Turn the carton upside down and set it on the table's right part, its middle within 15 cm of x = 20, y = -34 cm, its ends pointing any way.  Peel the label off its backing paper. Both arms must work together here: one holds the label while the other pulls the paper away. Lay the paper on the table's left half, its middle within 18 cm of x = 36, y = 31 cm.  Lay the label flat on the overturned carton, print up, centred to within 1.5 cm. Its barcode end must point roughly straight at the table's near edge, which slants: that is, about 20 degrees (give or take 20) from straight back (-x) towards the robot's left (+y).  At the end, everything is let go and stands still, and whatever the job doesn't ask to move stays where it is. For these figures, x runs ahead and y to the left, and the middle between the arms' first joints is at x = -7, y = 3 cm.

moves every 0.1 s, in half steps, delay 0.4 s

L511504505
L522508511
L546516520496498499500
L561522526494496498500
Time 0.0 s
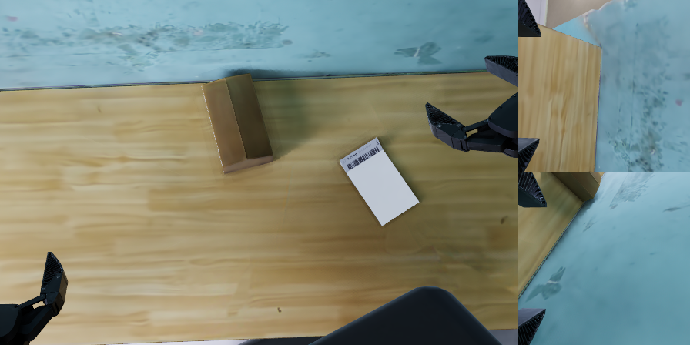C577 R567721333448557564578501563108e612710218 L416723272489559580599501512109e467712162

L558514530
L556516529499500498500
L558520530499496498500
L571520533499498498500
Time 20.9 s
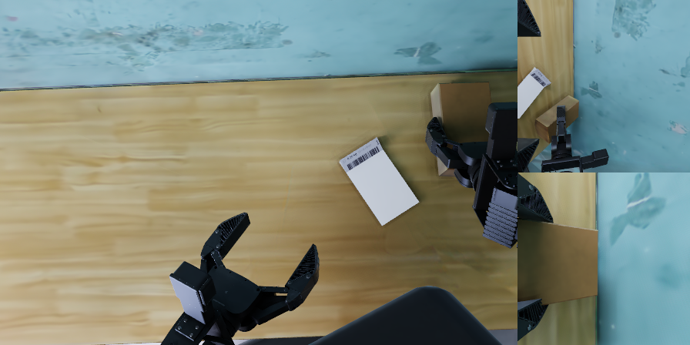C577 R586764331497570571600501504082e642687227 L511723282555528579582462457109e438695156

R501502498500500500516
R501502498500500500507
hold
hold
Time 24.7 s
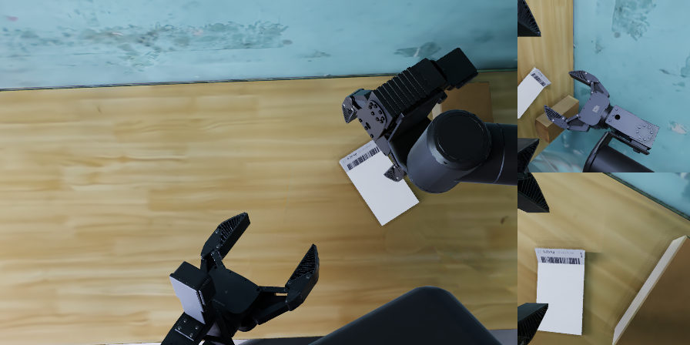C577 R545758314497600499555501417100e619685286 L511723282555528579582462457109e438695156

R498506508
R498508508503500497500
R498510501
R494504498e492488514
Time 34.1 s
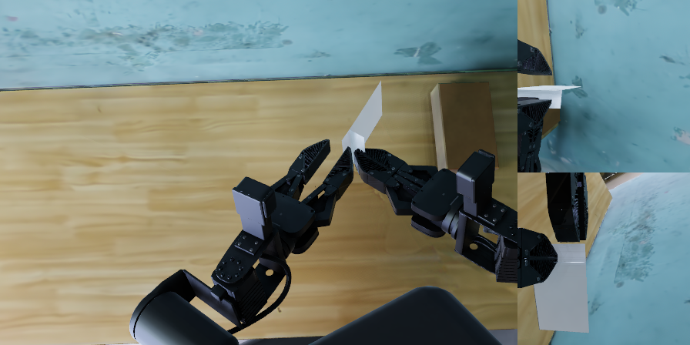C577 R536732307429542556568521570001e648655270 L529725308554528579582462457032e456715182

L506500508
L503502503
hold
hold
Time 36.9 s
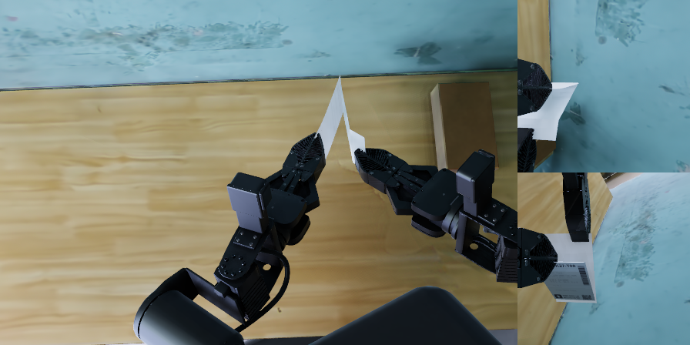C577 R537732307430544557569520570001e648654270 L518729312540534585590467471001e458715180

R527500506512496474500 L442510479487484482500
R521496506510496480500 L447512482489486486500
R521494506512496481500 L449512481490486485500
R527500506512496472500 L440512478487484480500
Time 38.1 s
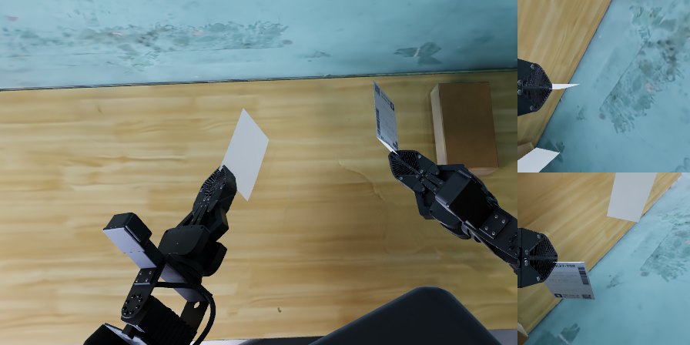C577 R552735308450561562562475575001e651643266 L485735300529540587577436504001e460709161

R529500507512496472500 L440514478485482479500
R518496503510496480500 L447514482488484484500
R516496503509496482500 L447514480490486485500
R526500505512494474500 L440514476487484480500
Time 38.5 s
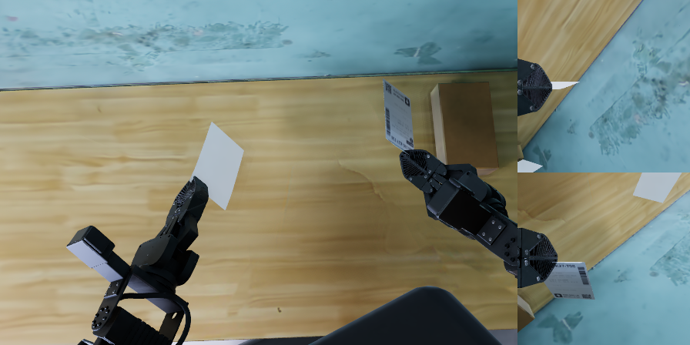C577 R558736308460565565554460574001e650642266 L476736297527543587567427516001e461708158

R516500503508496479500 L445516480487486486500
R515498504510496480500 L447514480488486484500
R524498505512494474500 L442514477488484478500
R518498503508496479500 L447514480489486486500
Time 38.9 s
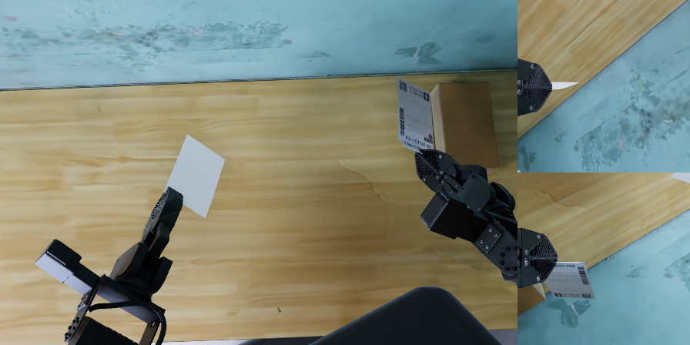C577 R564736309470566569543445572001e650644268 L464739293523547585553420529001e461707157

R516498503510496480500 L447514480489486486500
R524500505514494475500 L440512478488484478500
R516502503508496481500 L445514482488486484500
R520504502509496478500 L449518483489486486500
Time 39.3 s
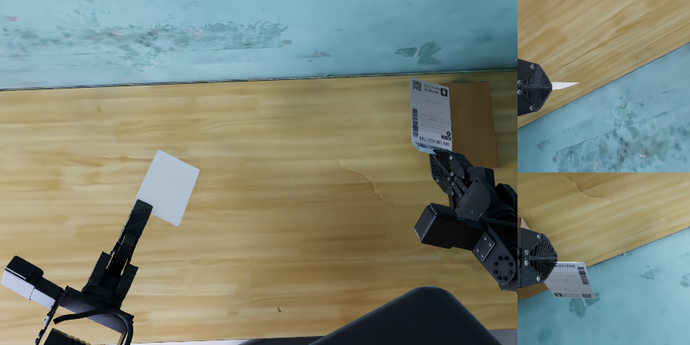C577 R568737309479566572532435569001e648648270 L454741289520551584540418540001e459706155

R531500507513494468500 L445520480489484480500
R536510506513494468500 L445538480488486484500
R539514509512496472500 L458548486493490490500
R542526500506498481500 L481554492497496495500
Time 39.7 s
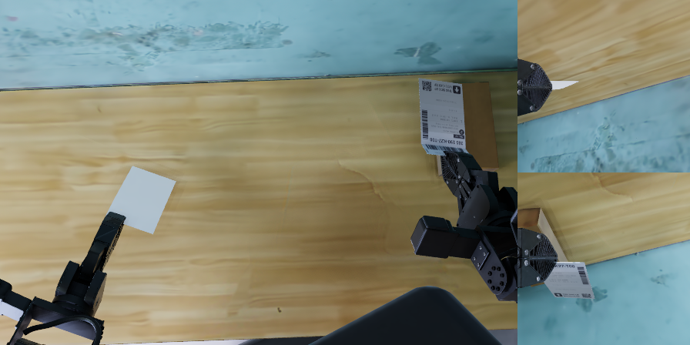C577 R574737310488563577518426564001e646653273 L444744285519554582524417550001e457705155

R536526498503498490500e509502484 L495554494
R534524497502498492500 L501546496
R524514497 L502526499e510508509
R515510498 L502520501e510508509
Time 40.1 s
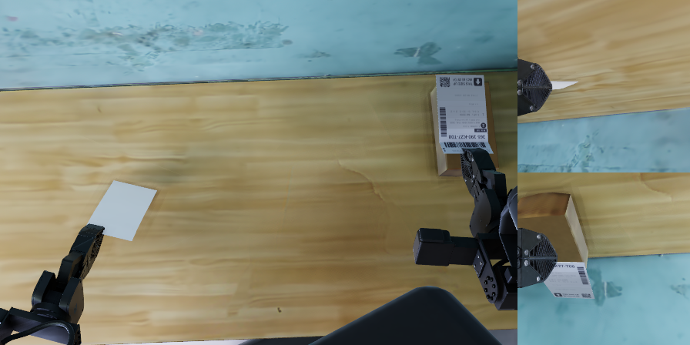C577 R581739311496558581501419558001e644659275 L436753282517557580513418556001e455705155

R513508500 L499520502
R513508500 L498522499
R511506499 L502518501
R508506500 L502514501
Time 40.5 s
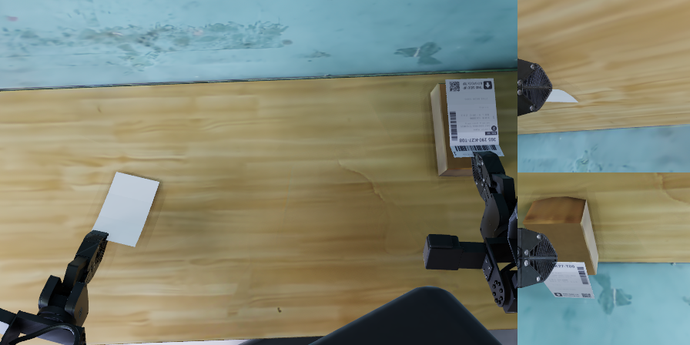C577 R585742311497557582498418557001e645658273 L436760281518558580513418556001e456706157

R508506500 L504510501
R506504500 L504510501
R504500499 L501510502
L501510502
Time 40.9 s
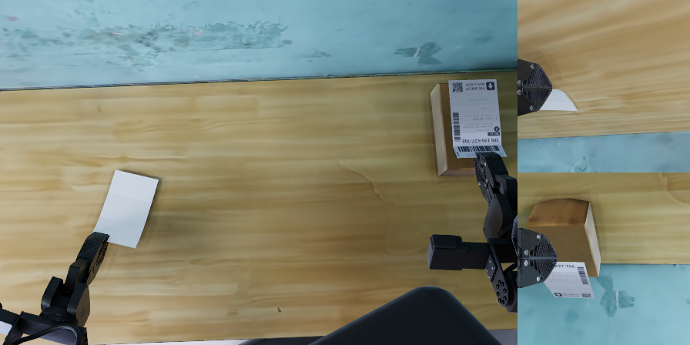C577 R587743311497557582498418557001e646657272 L435764281518558580513418556001e456707158

L502508501
L502504501
hold
hold
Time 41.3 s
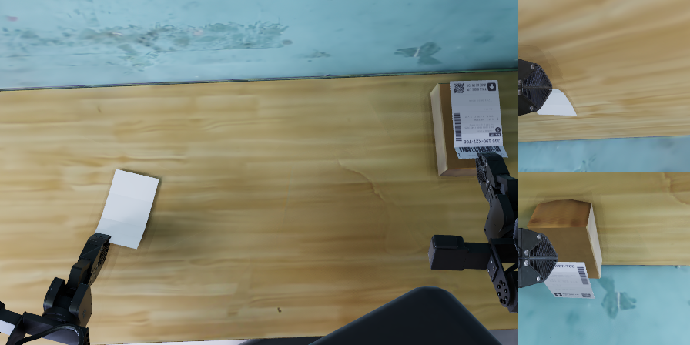C577 R587744311498557582498418557001e646657272 L435766281518558580513418556001e456707158

hold
hold
hold
hold
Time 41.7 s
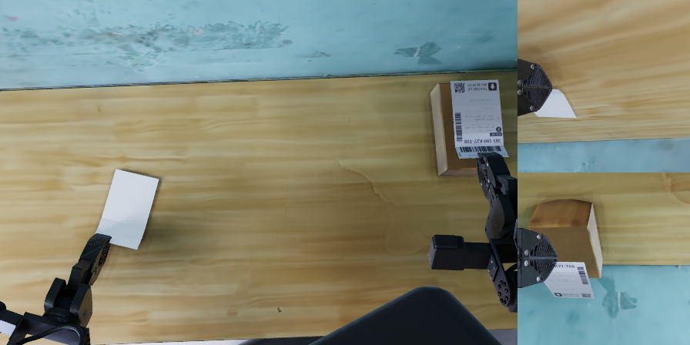C577 R588744311498557582498418557001e646657272 L436766281518558580513418556001e456707158

hold
R500508500496500499500 L501498502498498499520
R500516500494500500500 L501496502498498499520
R497526503489500501500 L499488496502500499517
R496532505487500500500 L495490482500500500507
R498526508492500500500 L490476464
R496518507494500500500 L489464453
R496510505 L488454457
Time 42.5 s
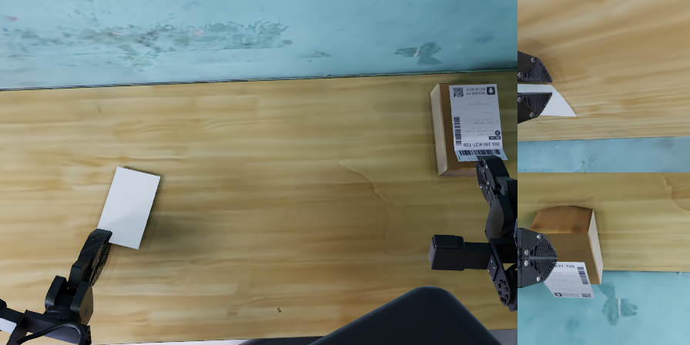C577 R588748310498562578498422562001e646657272 L436765281518557580512418556018e457706157

R496500507 L491452466
R496498505 L495454476
R496498505 L495464480
R496498505 L496474484
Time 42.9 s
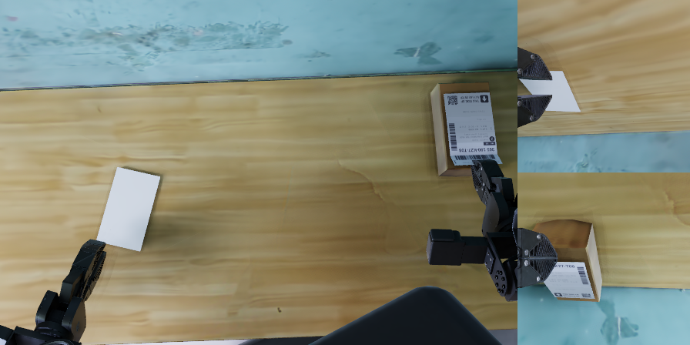C577 R588752310498567575497425567001e646658273 L434759274518557580512418556020e457703152

R496498505 L495478488
R497500503 L497482489
L498484491
L498488491
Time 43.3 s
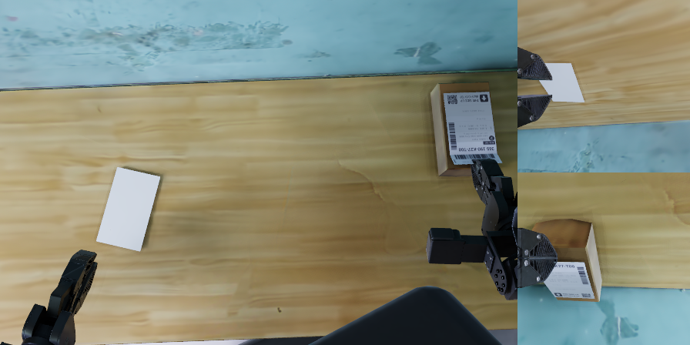C577 R588752310498567575497425566001e646658273 L433751270518557580512418556020e457700148

L498488493
L498488493
L500488494
L498490493
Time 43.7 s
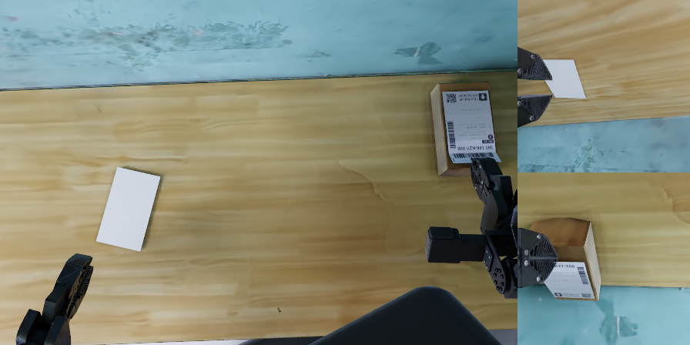C577 R587752311498566575498425566001e646658273 L433748269518557580512418556020e457699146

L497494495
L499498498
hold
hold
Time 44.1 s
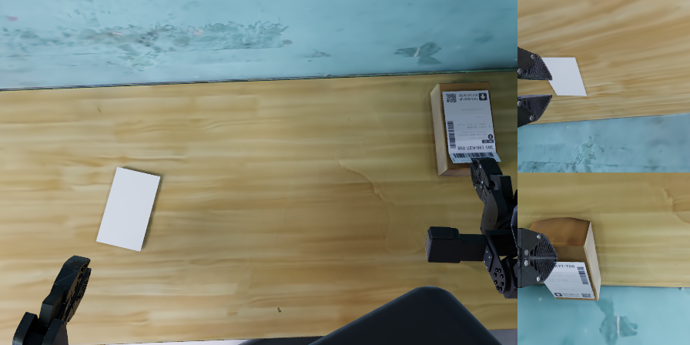C577 R587752311498566575498425566001e645658273 L433746268518557580512418556020e457698145

hold
R501496502500500500526
R500492506500500500526
R500486506500500500521
R500486500500500500507
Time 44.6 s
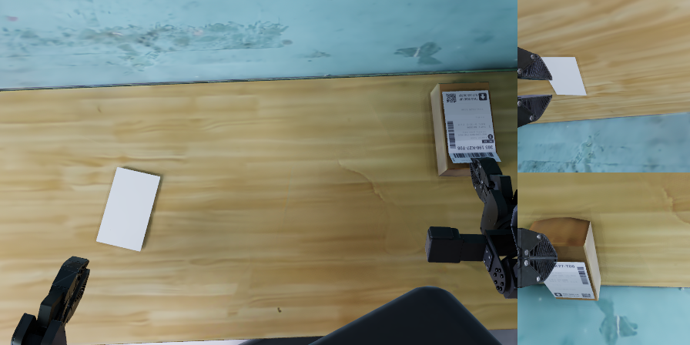C577 R587752311498566575498425566001e646657273 L433745268518558580512418556020e457698145

R501482490
R501478482
R502476492504498499500
R500476508509498498500
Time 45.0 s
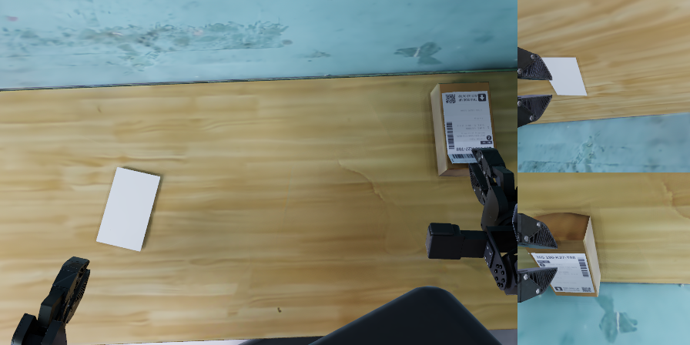C577 R587750312498566575498425566025e646656273 L433745267518558580513418556020e457698145

R500484521519500499500
R496492528527500502500
R500504515516500501500
R502508507513500500500
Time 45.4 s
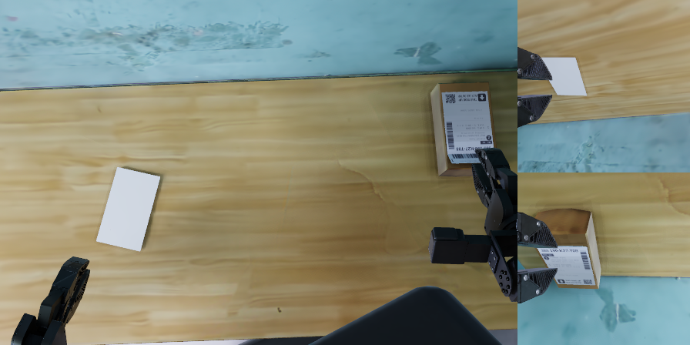C577 R587745311498563578497422563025e646656272 L433745267518558580513418556020e457698145

R500502513515500500500
R500506508513500500500
R500502508510498501500
R501504504508498500500
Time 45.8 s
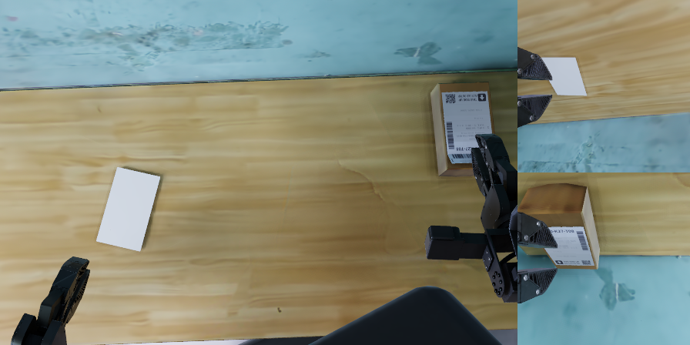C577 R586743317497549587498413549025e645660273 L433745267518558580513418556020e457698145

R503504505506500500500
R500504506508500500500
R502502509511500499500e499520489
R502504501e502516486
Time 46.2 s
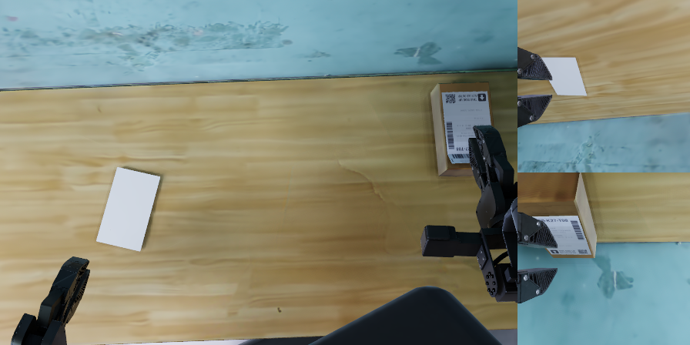C577 R586742320496541591499409541025e644663273 L433745267518558580513418556020e457698145

R504506495
R504504495
hold
hold
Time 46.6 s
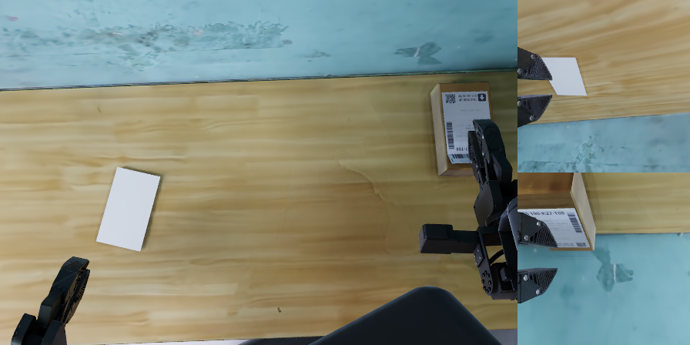C577 R586742322496535593499406535025e644665272 L433745267518558580513418556020e457698145

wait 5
R499504498
R499510496
R499510496
R501512496
R501512496
R502514494
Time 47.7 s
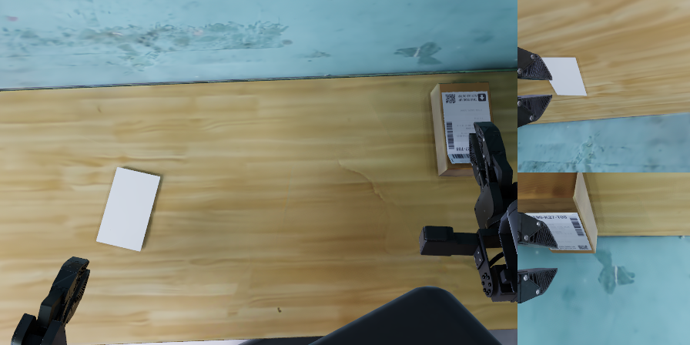C577 R586743321496536593499407536025e644666271 L433745267518558580513418556020e457698145

R500514492e503514484
R500514492e503516482
R503516490
R504514495
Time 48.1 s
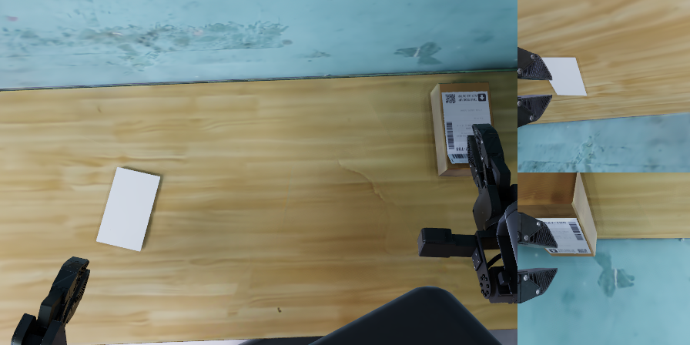C577 R586745321496536593499407536025e643668271 L433745267518558580513418556020e457698145

R501512498
R500512500
R501512498
R501510498e503510484
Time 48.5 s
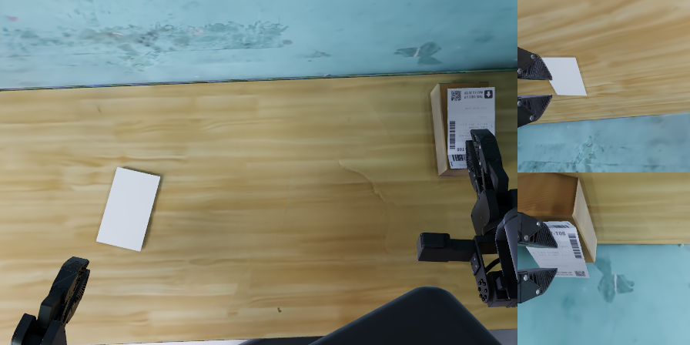C577 R586747319496536593498407536025e644670269 L433745267518558580513418556020e457698145

R501512498e503512482
R504512495
R504514495
R500500500500500500500
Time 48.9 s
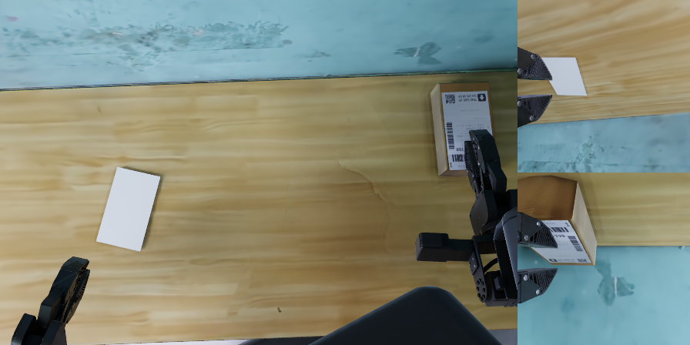C577 R586749320495535593498406535025e643671268 L433745267518558580513418556020e457698145

hold
hold
hold
R500492500
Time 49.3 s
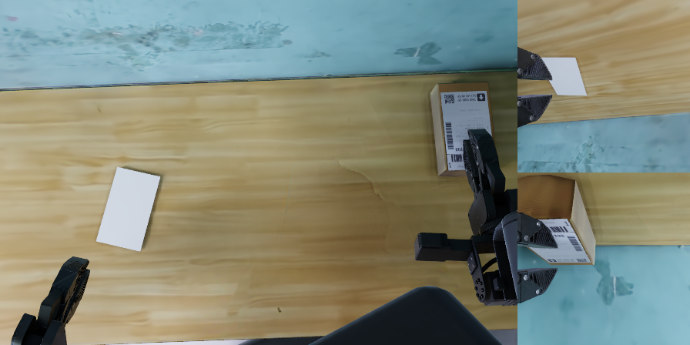C577 R586749320495534594499406534025e644672267 L433745267518558580513418556020e457698145

R500482500
R501464490
R500452477
R501450463
R501450454e516484480
R500472471e512494481
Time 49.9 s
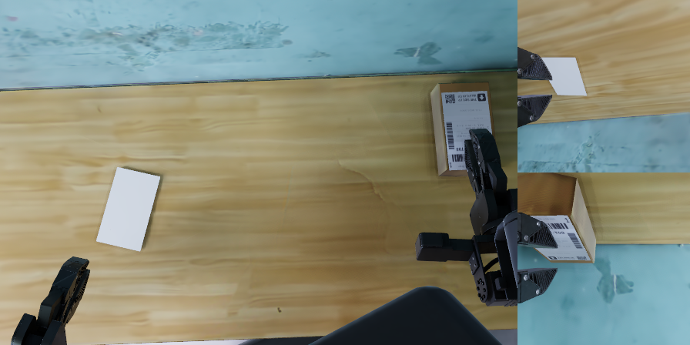C577 R586745319496535594499406535025e645670267 L433745267518558580513418556020e457698145

R502494486
hold
hold
hold
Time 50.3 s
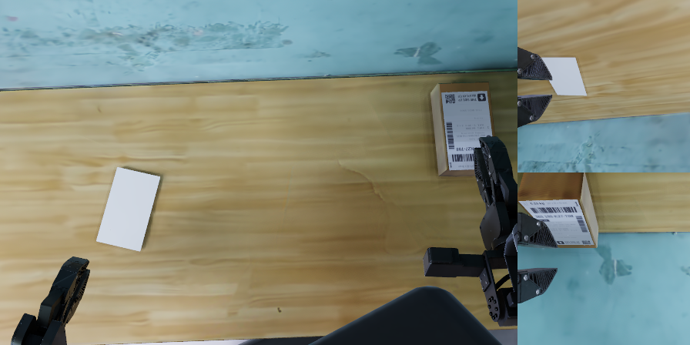C577 R586737312495535594499406535025e647667265 L433745267518558580513418556020e457698145

hold
hold
hold
hold
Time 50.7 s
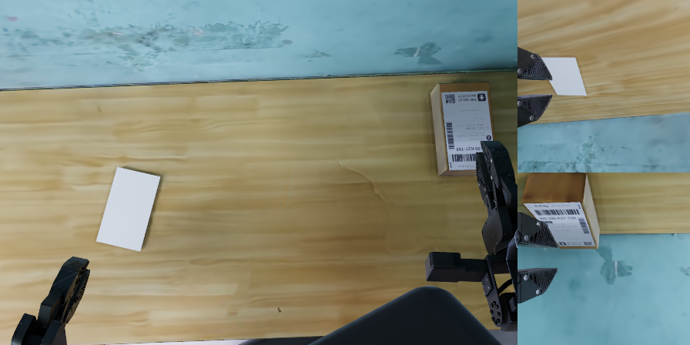C577 R586737312496535594499406535025e647667264 L433745267518558580513418556020e457698145

hold
hold
hold
hold
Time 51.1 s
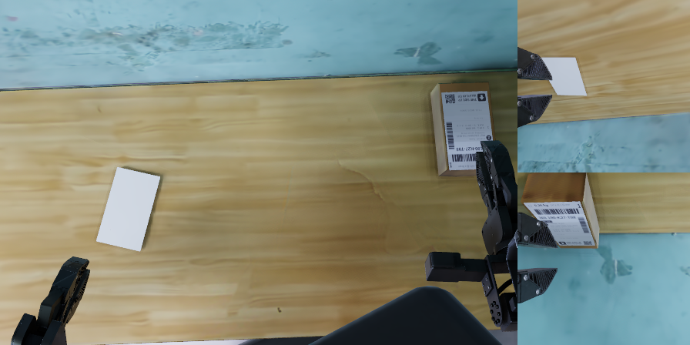C577 R586737312496535594499406535025e647667264 L433745267518558580513418556020e457698145

hold
hold
hold
hold
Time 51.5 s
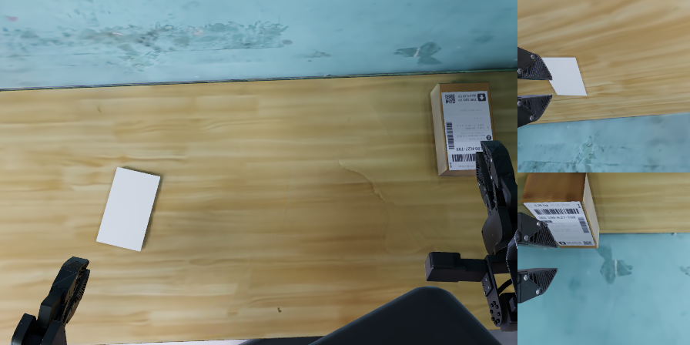C577 R586737312496535594499406535025e647667264 L433745267518558580513418556020e457698145

done
